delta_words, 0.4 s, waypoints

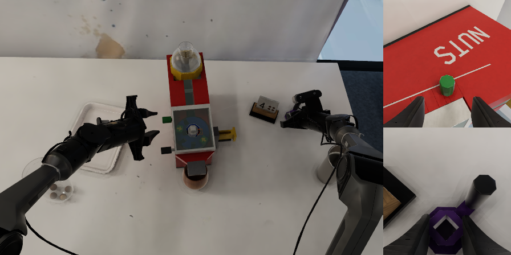R 356 833 536, -19 74 64, 96 0 28, 28. L -98 681 409, 52 62 59, -8 -65 75, 44. Camera 854, 1 86 50, 100 -1 0

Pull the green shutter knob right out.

R left 10 up 70 away 10 cw 1 close 10 L right 24 down 28 away 28 tipaway 0 open 1
